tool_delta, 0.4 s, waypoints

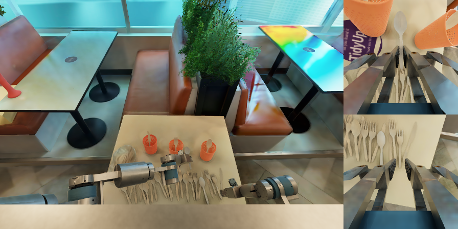R 271 884 258, -6 96 26, 98 1 18, 24. L 103 914 442, 33 86 39, 91 -40 10, 8. Base. Camera 975, 0 75 66, 100 0 0

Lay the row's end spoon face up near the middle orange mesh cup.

R498499504500500500499 L500500502499500500492 B499499500
